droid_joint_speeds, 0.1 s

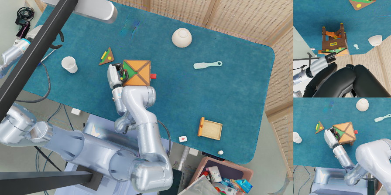R joints 112 -107 -8 -99 -5 89 -94, 407 58 180, 59 -23 -77, 37 93 0, 9, tips -18 93 110, -40 102 140, -39 76 93, -50 75 74, -64 75 60. L joints -29 -33 -7 -108 74 46 -29, 397 353 281, 16 -75 -64, 99 13 10, 14, tips 9 96 116, 33 107 145, 30 72 85, 43 78 70, 57 75 56. Camera 7 -193 1224, 28 10 -95, 34 -94 0

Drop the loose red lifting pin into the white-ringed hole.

[0.00, -0.06, 0.01, 0.05, 0.02, 0.01, -0.01, 1.00, 0.000, 0.000, 0.000, 0.000, 0.000, 0.000, 0.000, 0.000, 0.000, 0.000, 0.000, 0.000, 0.000, 0.000, 0.000, 0.00, 0.00, 0.00, 0.00, 0.00, 0.00, 0.00, 0.86, 0.000, 0.000, 0.000, 0.000, 0.000, 0.000, 0.000, 0.000, 0.000, 0.000, 0.000, 0.000, 0.000, 0.000, 0.000]
